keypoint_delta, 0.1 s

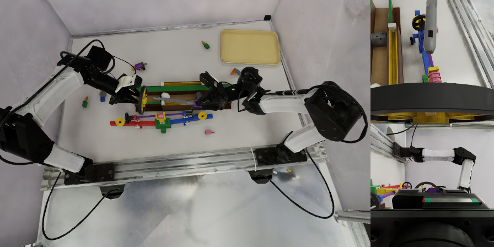R 39 654 322, -94 0 -34, 0 -100 0, 21. L -184 676 354, 75 64 -15, -13 -8 -99, 26. Camera 885, -1 93 36, 100 2 0

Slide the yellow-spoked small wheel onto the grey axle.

R500500500500479500500521500 L507490499520483531514475480
